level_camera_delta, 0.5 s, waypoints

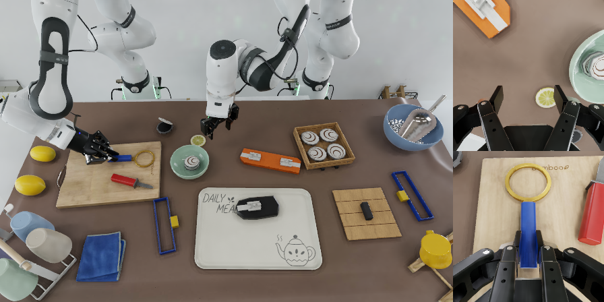R -391 847 581, 65 76 4, 6 -1 -100, 20. L -20 800 654, -4 100 0, -80 -3 -59, 74. Camera 891, 1 81 58, 100 -1 0

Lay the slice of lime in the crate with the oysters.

R499500498500500500480 L491510500500499495499
